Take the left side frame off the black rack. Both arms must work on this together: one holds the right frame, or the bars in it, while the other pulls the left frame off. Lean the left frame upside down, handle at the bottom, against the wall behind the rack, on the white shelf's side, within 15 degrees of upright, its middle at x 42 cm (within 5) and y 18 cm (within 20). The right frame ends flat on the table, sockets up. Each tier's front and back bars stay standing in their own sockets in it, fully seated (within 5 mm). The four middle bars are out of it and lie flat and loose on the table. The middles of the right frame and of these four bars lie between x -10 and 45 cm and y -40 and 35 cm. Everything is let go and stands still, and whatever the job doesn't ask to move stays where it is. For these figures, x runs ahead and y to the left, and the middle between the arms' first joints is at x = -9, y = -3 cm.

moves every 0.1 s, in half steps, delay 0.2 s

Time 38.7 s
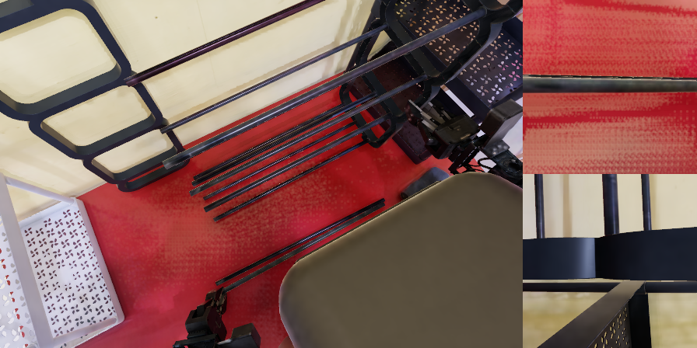C574 R582649333455525586589505546023e646601218 L475705233514579560537552423012e447605139

L504510497
L502512496496498498490
L500512496495500497490
L499510497495500497490
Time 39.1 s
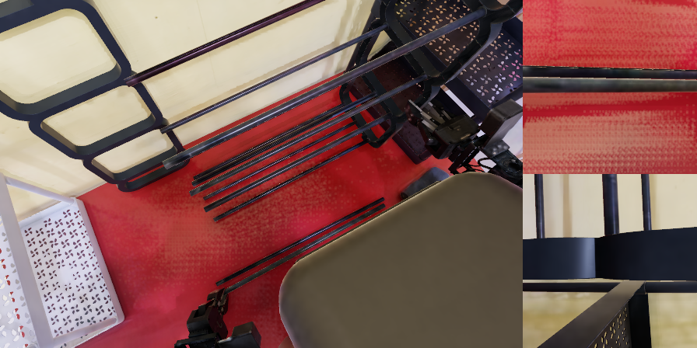C574 R582649333455525586589505546023e646601218 L476707232516580558538549421012e447606140

L498506499498500499514
L499502502500500500508
L499500502500500500505
hold
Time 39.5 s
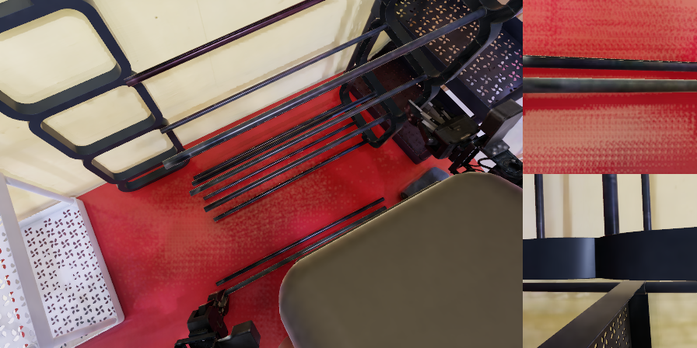C574 R582649333455525586589505546023e646601218 L476708232517581556538547420016e447607140

hold
hold
hold
hold
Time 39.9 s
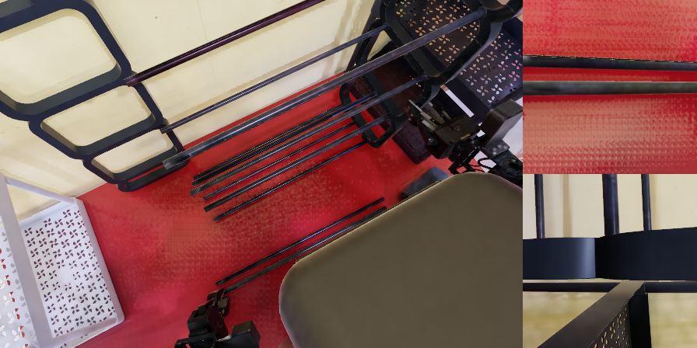C574 R582649333455525586589505546023e646601218 L476708232517581556538547420019e447607140

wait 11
L496476509500500500507
L490450520502500501507
L475438550505500503507
L464440571507500504500
L459446578509500504500
L464458567507500504500
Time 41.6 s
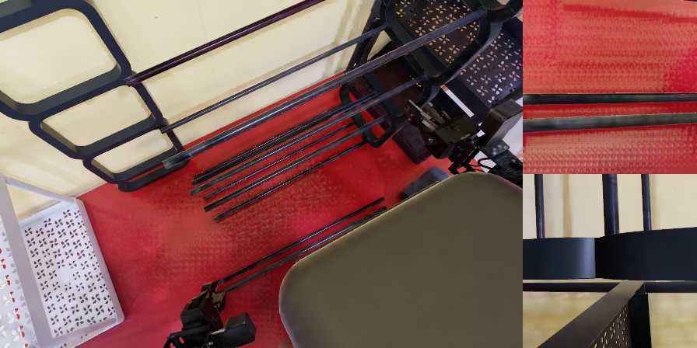C574 R582649333455525586589505546023e646601218 L472698241516580558538549421027e444606141

L467464562507500504500
L478476540
L478476540505500503500
L476470548
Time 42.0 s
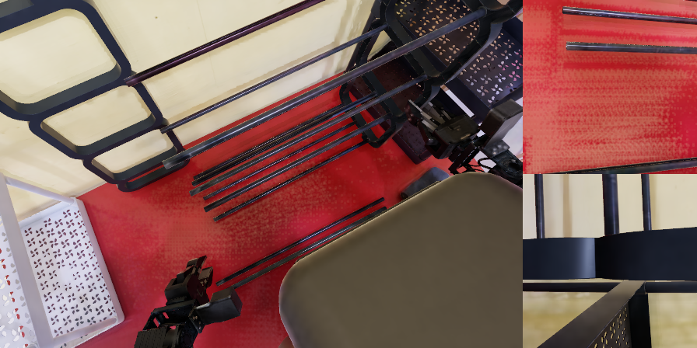C574 R582649333455525586589505546023e646601218 L466691252515578561538552423027e442608145

L467462562507500504500
L478474543508500502500
L480476539505500503500
L478472549504500502500
